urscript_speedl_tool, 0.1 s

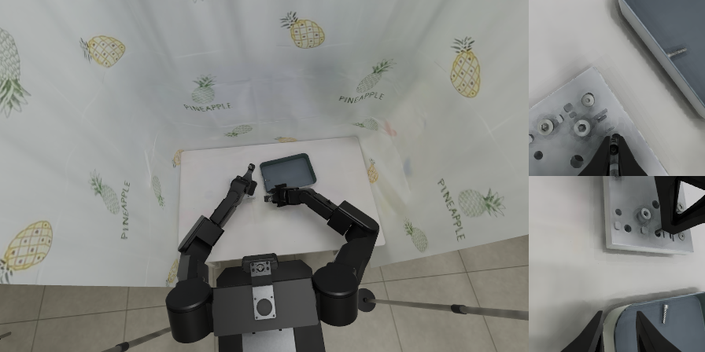R 8 1223 429, -64 71 29, -10 -46 88, 23. L -94 1226 480, 16 91 39, 92 1 -40, 6. Camera 1292, -1 92 40, 100 2 0

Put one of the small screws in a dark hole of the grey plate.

speedl(in_tool([0.000, 0.000, 0.000, 0.00, 0.00, 0.00]), a=5) # right
rq_move(194) # right
speedl(in_tool([-0.002, -0.003, 0.004, 0.00, 0.00, 0.00]), a=5) # left
rq_move(255) # left
